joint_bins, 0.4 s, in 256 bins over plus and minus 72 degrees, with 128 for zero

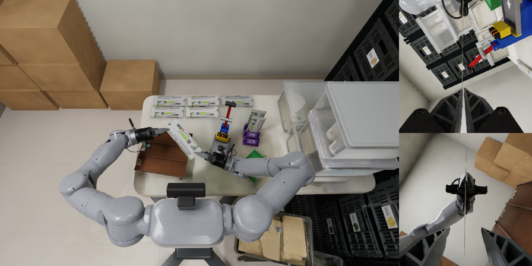R joints -10 -39 -49 -98 136 -17 62, 346 -26 200, 28 95 15, 47 0 -88, 36. L joints 41 -31 -17 -76 71 -32 61, 456 118 259, 20 -97 10, 45 0 -89, 1. Camera -91 -32 1212, 48 -1 -88, -1 -100 1

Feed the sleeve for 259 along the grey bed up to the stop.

128 128 128 127 128 128 128 0 128 128 128 128 128 128 128 0
